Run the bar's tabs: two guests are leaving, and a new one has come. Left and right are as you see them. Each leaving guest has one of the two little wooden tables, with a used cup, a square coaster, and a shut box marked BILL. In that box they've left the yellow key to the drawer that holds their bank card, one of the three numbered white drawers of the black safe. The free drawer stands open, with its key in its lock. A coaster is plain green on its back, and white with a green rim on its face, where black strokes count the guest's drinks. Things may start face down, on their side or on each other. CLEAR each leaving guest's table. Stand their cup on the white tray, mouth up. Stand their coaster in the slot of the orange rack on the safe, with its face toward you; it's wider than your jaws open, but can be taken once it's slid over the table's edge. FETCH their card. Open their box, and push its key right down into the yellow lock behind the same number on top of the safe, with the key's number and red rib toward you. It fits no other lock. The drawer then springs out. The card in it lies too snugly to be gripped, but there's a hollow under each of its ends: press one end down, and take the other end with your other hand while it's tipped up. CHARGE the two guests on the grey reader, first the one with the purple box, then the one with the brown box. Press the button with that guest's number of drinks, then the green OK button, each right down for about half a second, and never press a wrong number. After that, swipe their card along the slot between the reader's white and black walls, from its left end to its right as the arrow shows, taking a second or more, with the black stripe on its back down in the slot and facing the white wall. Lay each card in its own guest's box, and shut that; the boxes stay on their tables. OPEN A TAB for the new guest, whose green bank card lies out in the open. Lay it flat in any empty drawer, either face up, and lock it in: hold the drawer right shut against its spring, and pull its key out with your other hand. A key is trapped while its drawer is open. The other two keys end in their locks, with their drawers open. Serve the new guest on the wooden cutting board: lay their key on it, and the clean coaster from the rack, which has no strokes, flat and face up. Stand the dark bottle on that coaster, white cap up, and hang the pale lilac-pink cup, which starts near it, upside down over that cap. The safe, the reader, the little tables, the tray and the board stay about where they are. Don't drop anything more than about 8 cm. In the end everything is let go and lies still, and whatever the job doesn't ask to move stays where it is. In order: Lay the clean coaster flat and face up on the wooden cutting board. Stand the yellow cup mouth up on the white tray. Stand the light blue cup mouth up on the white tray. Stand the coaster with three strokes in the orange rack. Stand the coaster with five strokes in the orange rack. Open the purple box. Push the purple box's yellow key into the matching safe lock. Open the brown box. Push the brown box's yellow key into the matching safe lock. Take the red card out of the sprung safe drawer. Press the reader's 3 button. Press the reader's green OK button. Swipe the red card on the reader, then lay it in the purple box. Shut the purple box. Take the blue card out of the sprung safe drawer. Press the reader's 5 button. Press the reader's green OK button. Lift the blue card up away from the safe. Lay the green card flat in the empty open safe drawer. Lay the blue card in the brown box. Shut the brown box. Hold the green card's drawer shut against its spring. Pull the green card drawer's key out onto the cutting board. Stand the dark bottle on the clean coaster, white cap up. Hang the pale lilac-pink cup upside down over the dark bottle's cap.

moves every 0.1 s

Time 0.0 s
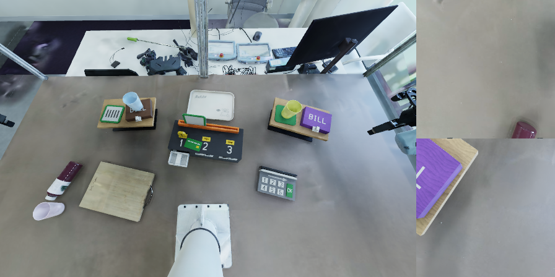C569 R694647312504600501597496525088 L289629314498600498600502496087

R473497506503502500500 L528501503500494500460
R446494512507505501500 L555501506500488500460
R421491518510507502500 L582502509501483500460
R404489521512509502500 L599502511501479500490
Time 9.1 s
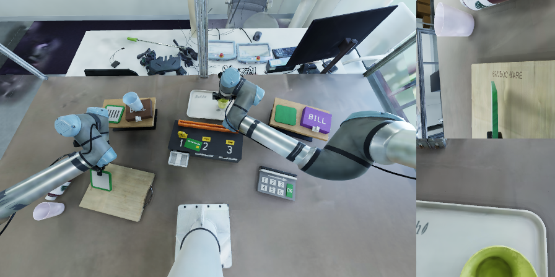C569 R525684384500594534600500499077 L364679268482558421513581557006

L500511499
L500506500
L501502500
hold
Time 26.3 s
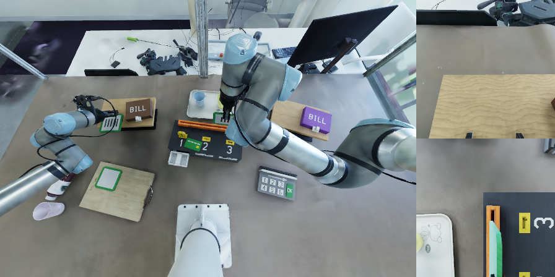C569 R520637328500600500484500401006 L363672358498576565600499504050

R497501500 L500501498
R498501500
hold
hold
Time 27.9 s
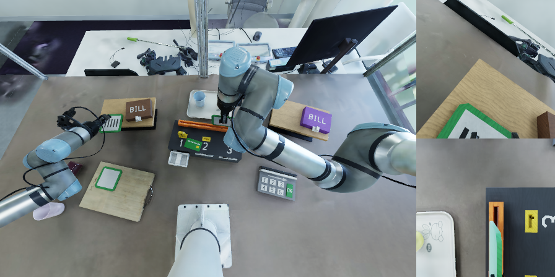C569 R519643328501600505485505401006 L363664341497561579575449542040

R502516500 L502490432527456431500
R502514499 L502495436526461433500
R502513498 L502499440525466436500
R502509498 L501513455519475451500
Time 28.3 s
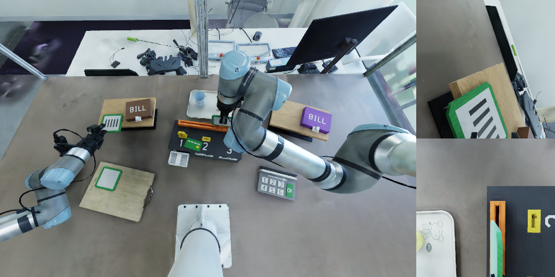C569 R519645329500600505485505401006 L364664327497545589524414544040

R500500500500500500495 L500500500500500500500
L500500500500500500500
R500499500 L500496508497504508500
R501498500 L501494508497504507500
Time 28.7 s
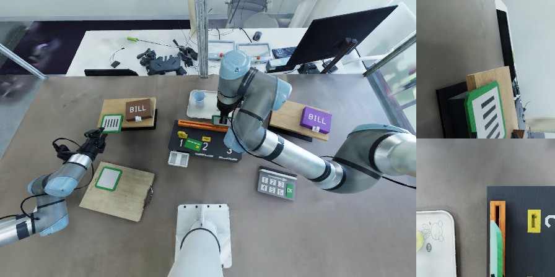C569 R519645329500600505485505401006 L364665324496542591514411542040

R501497499 L501495505499502504500
R502497499 L501497503
R502497499 L501498502
R501497500 L501498501
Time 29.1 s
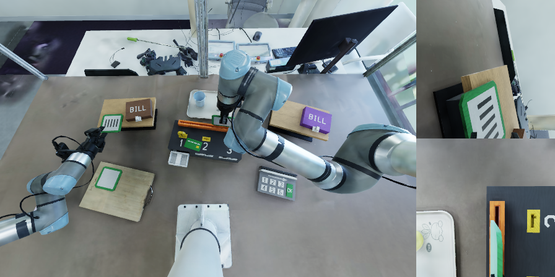C569 R519645329500600505485505401006 L364664325496543590517411543040

R501498500 L501498501
R502498501
R501498501
hold
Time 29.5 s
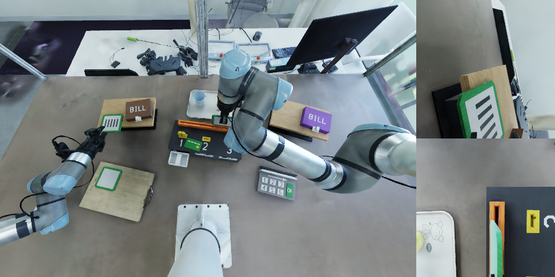C569 R519644329500600505485505401006 L364664325496543590517411543040

hold
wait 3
R500498499498500500495 L499502492503497491500
R501496498495500500495 L498504483506493483500
R501496497494501500495 L498515483506493482500
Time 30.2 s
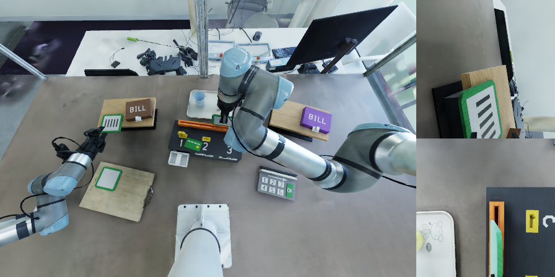C569 R519644329500600505485505401006 L364663325497542591513410542040

R501496497493501500495 L497524485506493484500
R501501498494501500495 L498528491504496489500
R501506499496500500495 L500530496502497494500
R501510500 L503523505501499497500
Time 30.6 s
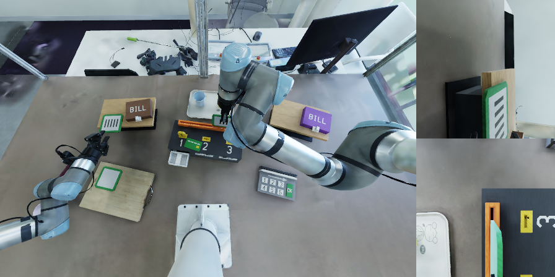C569 R519643328500600499484499401006 L364670322497538593499407538040

R501513500 L505517512
R500516500 L504510520
R501519499 L503505527
R501516499 L501502532
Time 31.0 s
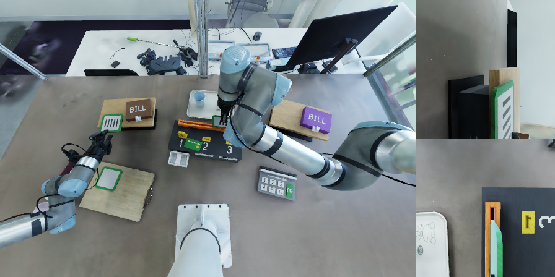C569 R519645328500600499485499401006 L365673325497538593498407538040

R501512499 L500501534
R501508499 L499495527500500500460
R501506499 L499489519500500500460
R501505499 L499483511500500500460
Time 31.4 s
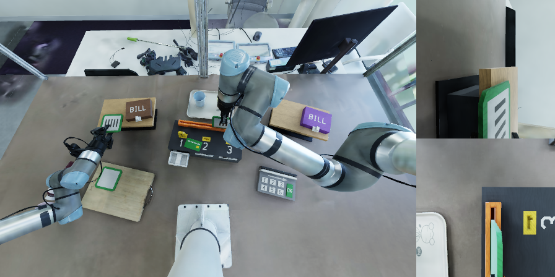C569 R519648328500600498485498401006 L365672332497538593498407537040

R501504499 L499480505
R501502499 L500478502500500500472
L498479499500500500487
L499485499499500500490
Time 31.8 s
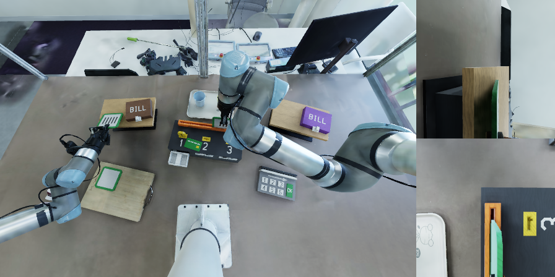C569 R519649328500600498485498401006 L365666333497537593498407537007

L499490499499500500492
L499495499499500501493
L498497499500500501494
L498499499500500501494
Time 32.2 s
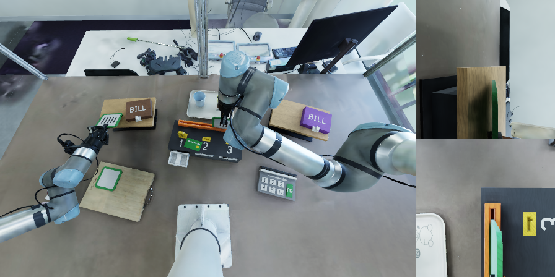C569 R519649328500600498485498401006 L365665333497538593498407538006

L498499500
hold
hold
hold
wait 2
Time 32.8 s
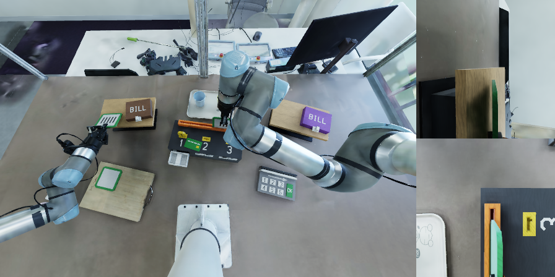C569 R519649328500600498485498401006 L364664333497538593499407538006

R499500501500500500525 L500477497
R500500501500500500525 L500452494
R499485501500500500525 L501430491
R500471501500500500525 L502416489499501501494
